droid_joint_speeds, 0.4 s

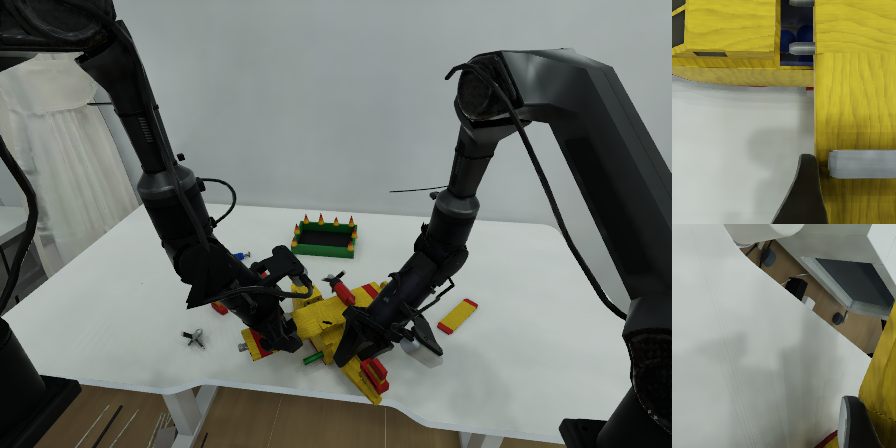R joints 25 140 -54 76 47 99, 180 -40 43, -40 58 -71, -41 58 71, 30. L joints -47 116 -29 1 -22 5, 203 63 72, 27 -38 -89, -81 -59 1, 60. Camera -175 -57 511, 85 9 -52, 11 -99 0

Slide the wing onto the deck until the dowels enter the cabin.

[0.00, 0.00, 0.00, 0.00, 0.00, 0.00, 1.00, 0.01, -0.01, 0.00, 0.03, 0.01, -0.02, 0.81]
